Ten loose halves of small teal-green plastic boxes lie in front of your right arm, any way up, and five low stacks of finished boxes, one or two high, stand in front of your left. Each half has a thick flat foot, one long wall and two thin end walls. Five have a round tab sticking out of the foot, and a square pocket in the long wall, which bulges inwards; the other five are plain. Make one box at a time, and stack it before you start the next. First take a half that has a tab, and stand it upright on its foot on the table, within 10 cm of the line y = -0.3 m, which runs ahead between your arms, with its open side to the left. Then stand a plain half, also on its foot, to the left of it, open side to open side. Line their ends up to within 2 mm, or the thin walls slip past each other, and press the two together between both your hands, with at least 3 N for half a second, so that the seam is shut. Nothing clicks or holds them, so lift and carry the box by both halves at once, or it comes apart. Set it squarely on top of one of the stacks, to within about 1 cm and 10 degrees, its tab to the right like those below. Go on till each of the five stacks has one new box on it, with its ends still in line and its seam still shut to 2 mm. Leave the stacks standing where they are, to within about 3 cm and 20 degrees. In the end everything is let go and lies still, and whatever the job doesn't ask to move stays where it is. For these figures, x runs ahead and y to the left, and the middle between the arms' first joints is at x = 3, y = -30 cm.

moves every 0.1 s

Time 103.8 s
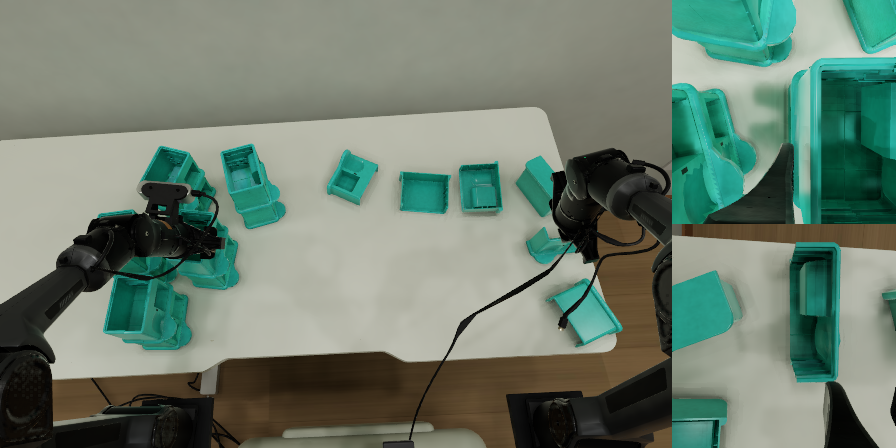C567 R597683321525597503512500401029 L426681318503594534600500491081

L500499499500500500509
L500486499
L500474500
L500464500
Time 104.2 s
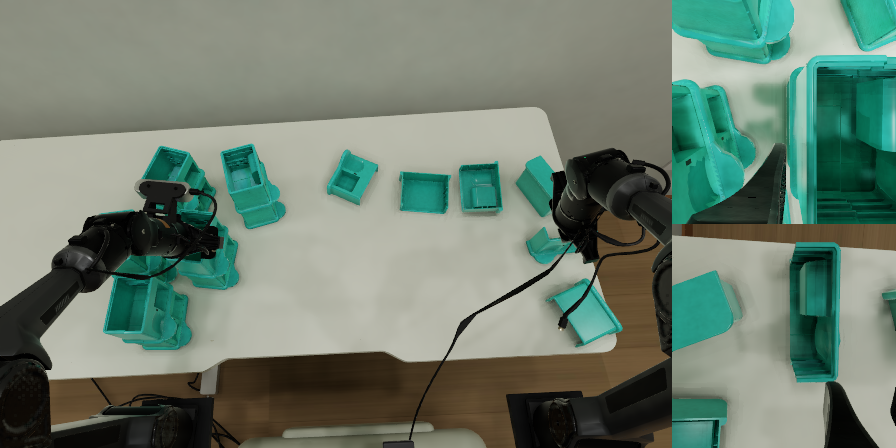C567 R597683321525597503512500401029 L426678317504594533600499491087

L499460502
L499472501
L499484500
L499492500
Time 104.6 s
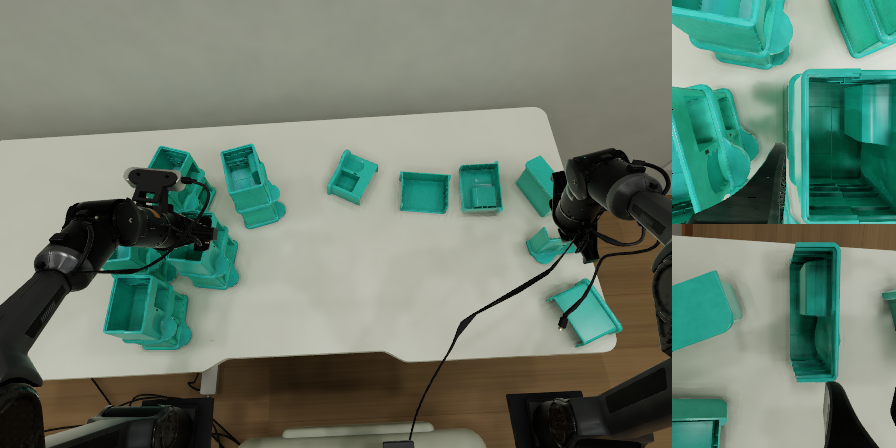C567 R597683321525597503512500401029 L426671317504594533600499491087

L499493501
L499493502
L499493502
L499494502
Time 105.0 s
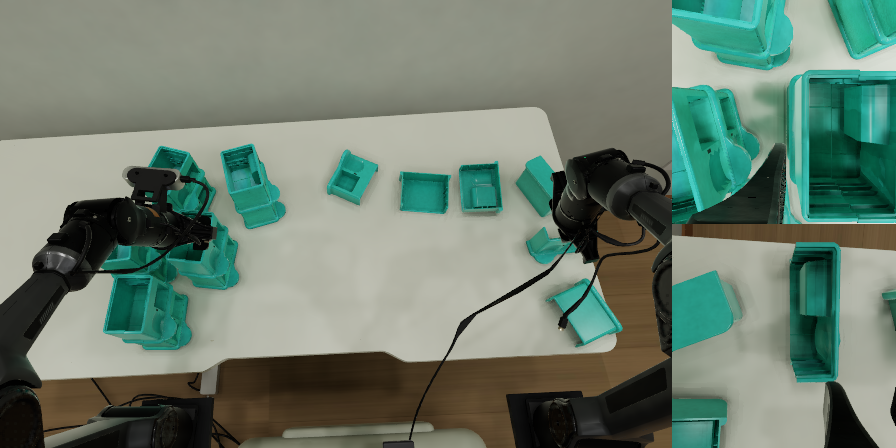C567 R597683321525597503512500401029 L426670317503594534600499491087

L500497501
hold
hold
hold
